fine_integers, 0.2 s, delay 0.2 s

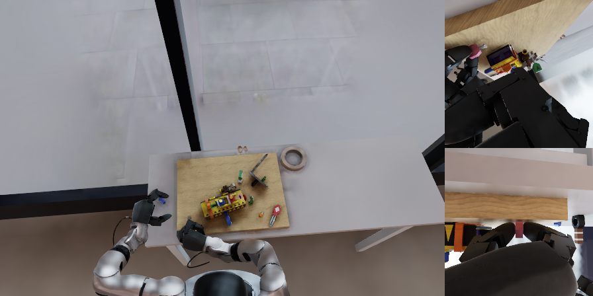R 270 120 41, 86 16 -49, -18 98 -1, 9, tips -10 69 124, -10 86 122, -47 34 57. L 309 189 154, 27 -88 -39, 91 9 41, 54, tips 30 45 122, 32 108 127, 51 33 44. Camera -41 -21 1173, 49 0 -87, -3 -100 -2
26953,11967,4070,-1959,20717,1053,889,-1018,6939,12371,-994,8646,12189,-4734,3447,5687,30896,18906,15353,15379,12963,-5250,5398,2958,4476,12153,3194,10812,12726,5103,3323,4444

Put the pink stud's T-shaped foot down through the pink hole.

26987,11826,6202,-2016,20734,881,0,-1018,6939,12371,-996,8651,12191,-4734,3447,5684,30876,18887,15344,15375,12958,-5273,6037,2955,4487,12153,3191,10798,12726,5102,3324,4442
